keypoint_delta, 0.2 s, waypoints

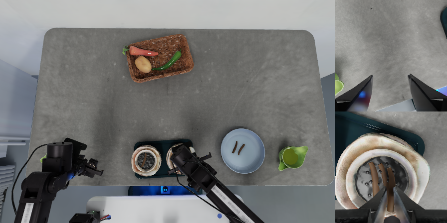R 85 772 -62, -6 99 15, 94 0 35, 9. L -284 709 -56, 6 98 17, 94 0 -34, 44. Camera 853, 1 98 18, 100 -1 0

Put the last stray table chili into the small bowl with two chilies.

R500498501503499503494499500 L500500500505500499496500501
